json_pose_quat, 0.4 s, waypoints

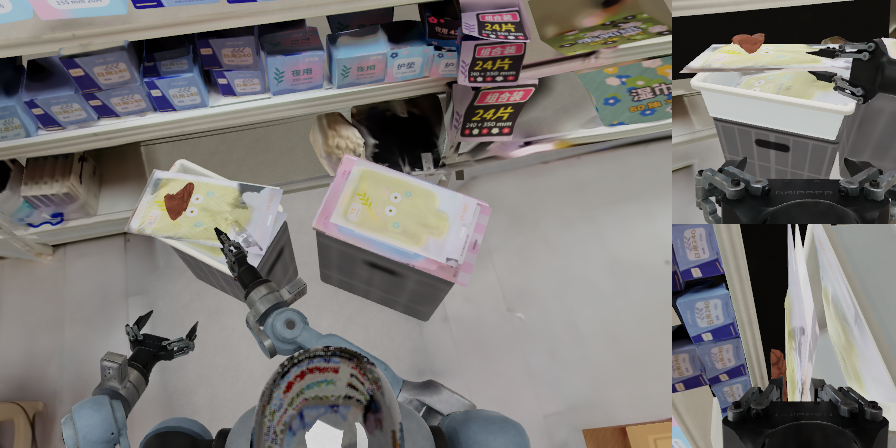R 477 258 574, 80 58 -18, -25 5 -97, 28. L 293 339 562, 78 -21 -60, -24 -97 2, 104. Camera 26 -8 1676, 40 0 -92, -1 -100 0
{"right": {"position": [0.477, 0.258, 0.574], "rotation": [0.597, -0.647, 0.412, -0.235], "gripper": 0.028}, "left": {"position": [0.293, 0.339, 0.562], "rotation": [0.063, 0.887, -0.105, 0.445], "gripper": 0.104}}

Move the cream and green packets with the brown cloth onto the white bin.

{"right": {"position": [0.478, 0.258, 0.562], "rotation": [0.558, -0.659, 0.480, -0.156], "gripper": 0.051}}
